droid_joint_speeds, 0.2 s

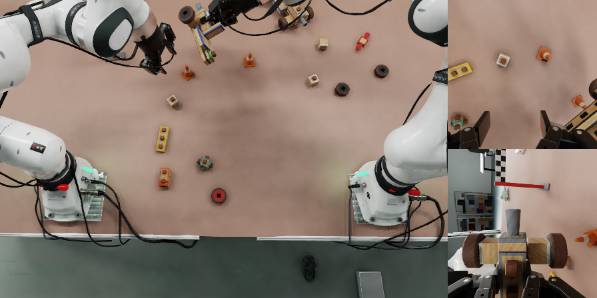R joints 0 39 46 -99 56 133 -26, 448 68 255, -33 86 -39, 15 -36 -92, 32. L joints -18 -27 -30 -147 -26 133 -95, 293 176 270, 6 -23 -97, 90 -41 15, 66. Camera -264 -1 1123, 31 1 -95, 1 -100 0

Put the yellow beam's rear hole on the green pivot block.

[0.00, 0.00, 0.00, 0.00, 0.00, 0.00, 0.00, 1.00, -0.37, -0.14, -0.01, -0.41, 0.06, 0.14, 0.79, 0.27]
